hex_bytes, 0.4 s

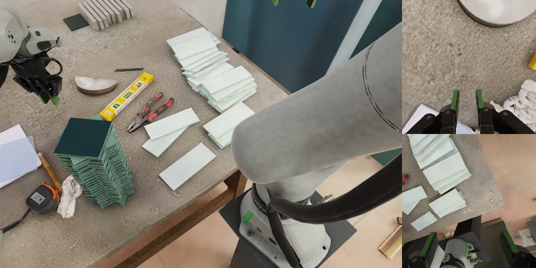R 228 388 684, -14 99 -7, 97 15 17, 91. L -444 634 597, 3 100 0, 98 -3 -18, 29. Camera 710, 0 80 59, 100 -1 0

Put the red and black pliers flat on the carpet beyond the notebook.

8008008008008008000008E6A398017FD7FC8CFB17
